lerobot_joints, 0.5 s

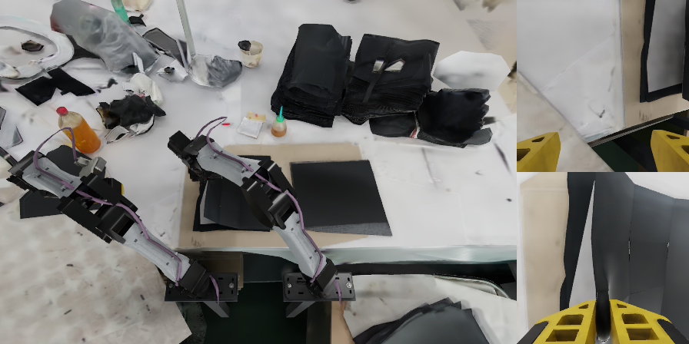R joints 49 131 111 -58 15 43, 350 172 141, 32 -2 -95, 7 -100 4, 9. L joints 60 125 111 -93 29 61, 246 444 200, 29 -47 -83, 0 -87 49, 59. Camera -151 19 1009, 51 -1 -86, 0 -100 1
{"right_j1.pos": 49.3, "right_j2.pos": 130.5, "right_j3.pos": 110.6, "right_j4.pos": -58.4, "right_j5.pos": 14.8, "right_j6.pos": 43.5, "right_grip.pos": 9, "left_j1.pos": 60.3, "left_j2.pos": 125.4, "left_j3.pos": 110.7, "left_j4.pos": -93.0, "left_j5.pos": 29.1, "left_j6.pos": 60.7, "left_grip.pos": 63}

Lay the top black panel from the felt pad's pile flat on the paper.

{"right_j1.pos": 53.0, "right_j2.pos": 142.3, "right_j3.pos": 117.3, "right_j4.pos": -50.9, "right_j5.pos": 17.5, "right_j6.pos": 48.4, "right_grip.pos": 0, "left_j1.pos": 60.3, "left_j2.pos": 125.4, "left_j3.pos": 110.7, "left_j4.pos": -93.0, "left_j5.pos": 29.1, "left_j6.pos": 60.7, "left_grip.pos": 63}
